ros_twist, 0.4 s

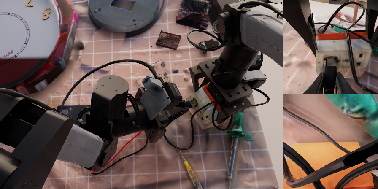R 306 -117 48, -16 24 -96, -89 -45 3, 81. L 304 -53 46, 33 -87 -36, -93 -36 1, 16. Camera -9 1 716, 46 4 -89, -5 -100 -6

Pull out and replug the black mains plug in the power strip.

right_twist: {linear: {x: -0.003, y: 0.000, z: -0.006}, angular: {x: 0.00, y: 0.02, z: 0.00}}
right_gripper: {position: 0.041}
left_twist: {linear: {x: 0.000, y: -0.002, z: -0.001}, angular: {x: 0.00, y: 0.00, z: 0.00}}
left_gripper: {position: 0.000}
